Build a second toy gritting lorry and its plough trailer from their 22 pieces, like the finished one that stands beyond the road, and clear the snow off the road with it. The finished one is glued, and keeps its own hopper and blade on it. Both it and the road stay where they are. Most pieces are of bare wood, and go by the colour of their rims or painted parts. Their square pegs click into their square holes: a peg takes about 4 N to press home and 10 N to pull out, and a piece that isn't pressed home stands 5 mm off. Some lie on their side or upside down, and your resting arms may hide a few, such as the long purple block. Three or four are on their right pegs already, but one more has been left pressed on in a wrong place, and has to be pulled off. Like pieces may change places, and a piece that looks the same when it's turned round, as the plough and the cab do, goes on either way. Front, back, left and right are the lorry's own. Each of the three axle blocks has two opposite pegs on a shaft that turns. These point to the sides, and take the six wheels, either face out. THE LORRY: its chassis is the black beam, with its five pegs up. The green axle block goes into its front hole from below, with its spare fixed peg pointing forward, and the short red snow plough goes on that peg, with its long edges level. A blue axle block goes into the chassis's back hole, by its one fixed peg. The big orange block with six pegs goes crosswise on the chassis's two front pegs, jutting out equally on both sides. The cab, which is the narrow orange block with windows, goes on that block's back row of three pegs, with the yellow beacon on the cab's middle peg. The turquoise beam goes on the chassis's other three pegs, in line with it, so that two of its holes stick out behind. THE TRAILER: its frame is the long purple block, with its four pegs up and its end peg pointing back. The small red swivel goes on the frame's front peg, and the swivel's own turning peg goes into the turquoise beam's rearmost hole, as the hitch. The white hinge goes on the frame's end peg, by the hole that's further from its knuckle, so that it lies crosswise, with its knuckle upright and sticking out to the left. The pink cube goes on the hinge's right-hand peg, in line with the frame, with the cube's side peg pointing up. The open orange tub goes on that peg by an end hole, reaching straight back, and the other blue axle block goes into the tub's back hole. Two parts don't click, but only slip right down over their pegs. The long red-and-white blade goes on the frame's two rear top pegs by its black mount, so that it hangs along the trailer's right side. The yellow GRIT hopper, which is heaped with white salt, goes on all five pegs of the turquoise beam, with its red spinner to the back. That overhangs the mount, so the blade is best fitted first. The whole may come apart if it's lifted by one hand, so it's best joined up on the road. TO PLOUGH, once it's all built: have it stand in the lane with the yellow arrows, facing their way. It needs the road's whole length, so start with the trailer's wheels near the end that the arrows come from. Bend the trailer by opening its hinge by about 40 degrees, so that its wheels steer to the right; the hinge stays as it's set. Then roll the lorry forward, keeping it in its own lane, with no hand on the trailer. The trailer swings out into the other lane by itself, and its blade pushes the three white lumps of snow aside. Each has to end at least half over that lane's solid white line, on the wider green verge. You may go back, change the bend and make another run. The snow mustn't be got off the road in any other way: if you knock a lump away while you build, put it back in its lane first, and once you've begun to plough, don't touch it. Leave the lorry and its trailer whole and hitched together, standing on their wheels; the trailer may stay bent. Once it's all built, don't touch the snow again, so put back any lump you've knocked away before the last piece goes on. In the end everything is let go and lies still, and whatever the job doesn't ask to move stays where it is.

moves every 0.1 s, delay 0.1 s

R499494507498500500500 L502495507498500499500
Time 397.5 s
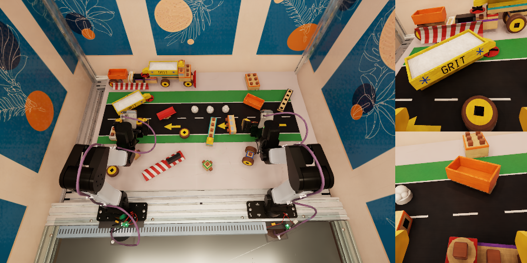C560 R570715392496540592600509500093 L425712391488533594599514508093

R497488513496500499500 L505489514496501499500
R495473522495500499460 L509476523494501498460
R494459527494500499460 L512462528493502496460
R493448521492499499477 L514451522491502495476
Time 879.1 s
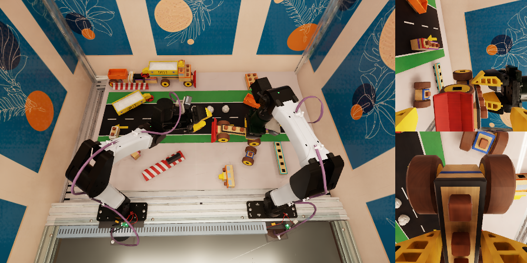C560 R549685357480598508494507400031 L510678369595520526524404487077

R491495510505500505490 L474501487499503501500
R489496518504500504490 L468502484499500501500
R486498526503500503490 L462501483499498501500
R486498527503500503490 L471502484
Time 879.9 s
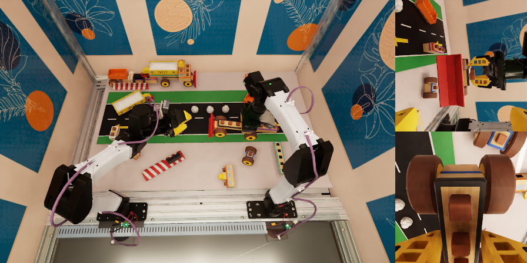C560 R545688368484599505496504400031 L490676364591520537525404489077

R479509537501500498490 L482509487499499501500
R478508538502500498490 L483511487498499501500
R476515537500500498490 L486510488
R477518535500500497490 L489509490498501501500
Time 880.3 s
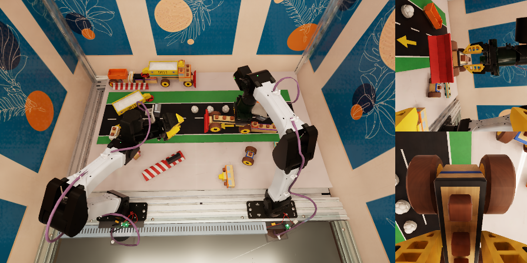C560 R541692377489599502499502400031 L484676362589519541526404490077

R478516532500501498490 L492510490
R478521531500501497490 L495509491498502501500
R478524529499501496490 L497508492
R479521526500500497490 L498508493
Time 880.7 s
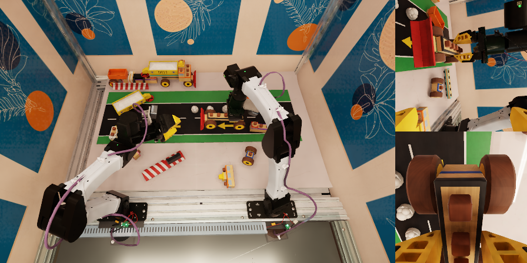C560 R536699386494600500500500400031 L482677361588520542526404491077

R480524523500500497490 L498508493
R482523519500501497490 L498507493499503500500
R483521518500501498490 L499507493499503500500
R485521515 L499506494499503500500
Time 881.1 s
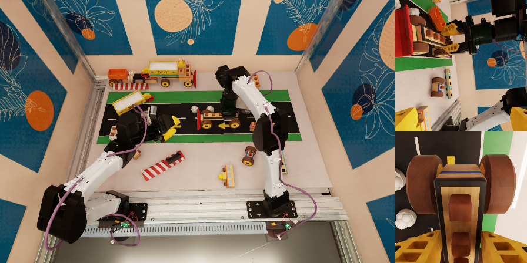C560 R532707392499600498502498400031 L481678361588520542526404492077

R489519510 L500505494499503500500
R490517508501501500490 L500504494499503500500
R490517509 L500504494499503500500
R489517509 L500504494499503500500
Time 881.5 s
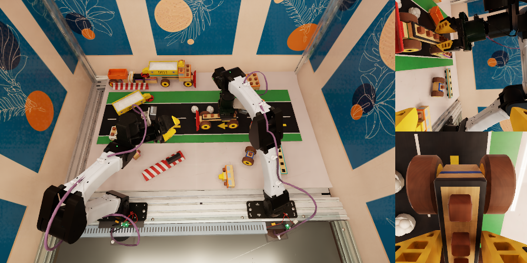C560 R532710392501600497502497400031 L481678361588520543526404491077

R489518508 L500505495499503500500
R489519508502502502490 L500505495499503500500
R490519507502502502490 L500504495
R489516508503502503490 L500504496
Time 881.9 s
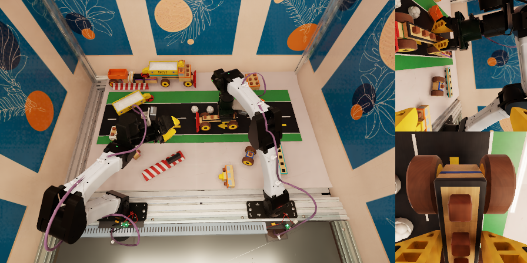C560 R532714392502600495502495400031 L481678360588520542526404492077

R489512509503501503490 L500504496
R489509510504501503490 L500504496
R489508509504501503490 L500504496
R489508508503501503490 L500504496
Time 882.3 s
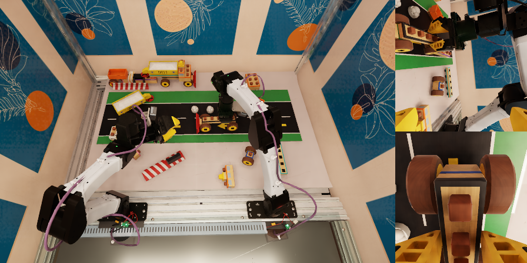C560 R532716392502600496502496400031 L481678360589520542526404492077

R490506508503501503490 L500503497
R489504508503501503490 L500501498
R489504508503501503490
R489505508503501503490
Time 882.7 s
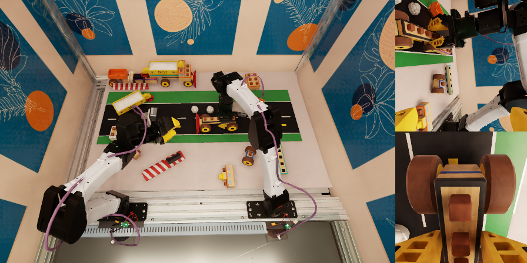C560 R532716392502600495502495400031 L481679359589520540526404492077

R489504508503501503490
R489504508503501503490
R489504508503501503490
R489504508503501503490
R489504508503501503490
R490504507503501503490
R493504506502501502490
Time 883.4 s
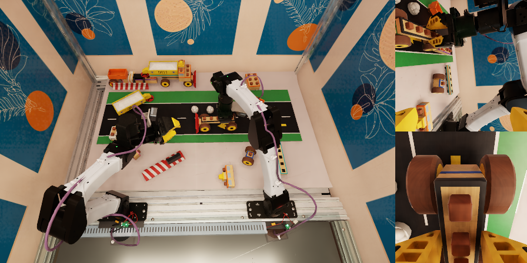C560 R530716393501600498502498400031 L481679359589520540526404491077

R495504504
R497504502
R497503502
R497502501
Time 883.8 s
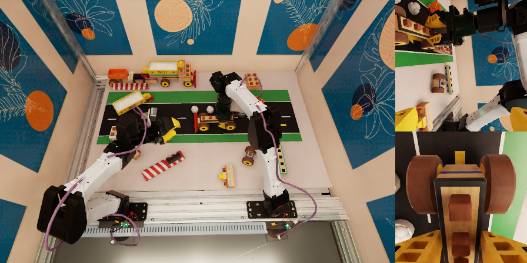C560 R530717394501600499501499400031 L481679359589521540526404492077

R498502501
R498502501
R498502501
R498502501
R498502501
R498502501
R498502501
R498502501
R498501501
hold
R498498501
R498498501
